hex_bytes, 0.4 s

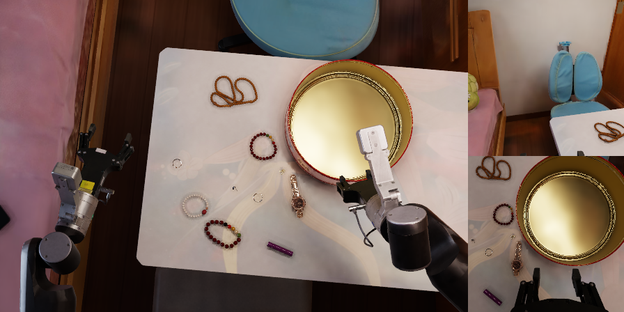R 236 1105 139, -10 88 47, 97 -1 23, 45. L -251 1152 234, 26 28 92, 96 -4 -26, 69. Camera 1303, 0 99 17, 100 0 0

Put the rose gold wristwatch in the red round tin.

6D162F9148226B87F35D48326BE704800800800000
